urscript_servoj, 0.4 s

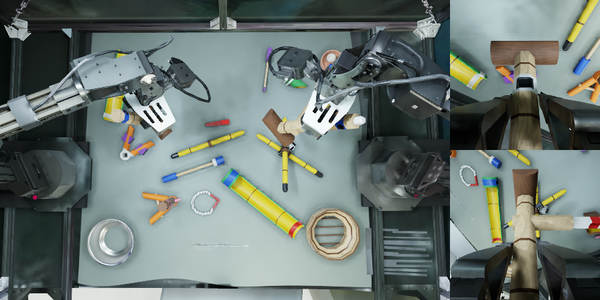R joints -33 -10 8 18 93 6, 100 -181 255, -27 13 -95, 76 -58 -29, 26. L joints 28 6 8 -6 93 -10, 128 187 161, -21 21 -95, -79 -61 4, 26. Camera 3 -2 854, 7 0 -100, 0 -100 0
servoj([-0.5759, -0.1771, 0.1358, 0.3113, 1.6188, 0.1093]) # right
rq_move(147) # right
servoj([0.4858, 0.1096, 0.1316, -0.0977, 1.6165, -0.1782]) # left
rq_move(147) # left

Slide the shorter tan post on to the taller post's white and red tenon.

servoj([-0.5351, -0.0115, -0.0111, 0.1855, 1.6719, -0.1635]) # right
rq_move(255) # right
servoj([0.4817, -0.2116, 0.2844, -0.0965, 1.5437, -0.1855]) # left
rq_move(255) # left
